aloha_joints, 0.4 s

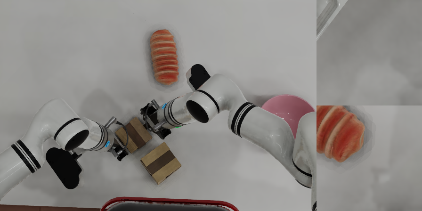R joints 63 118 -146 -43 77 44 96, 324 48 13, 3 36 -93, -74 -62 -26, 0. L joints -26 -108 128 81 -40 -68 -177, 270 115 11, 6 -21 -98, 76 64 -9, 0. Camera 104 15 1061, 25 1 -97, 4 -100 0
[-0.456, -1.888, 2.240, 1.413, -0.704, -1.194, -3.088, 0.00, 1.095, 2.066, -2.541, -0.747, 1.336, 0.763, 1.669, 0.00]

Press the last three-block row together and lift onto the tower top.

[-0.462, -1.870, 2.227, 1.484, -0.709, -1.247, -3.122, 0.00, 1.099, 2.012, -2.554, -0.865, 1.305, 0.794, 1.763, 0.00]
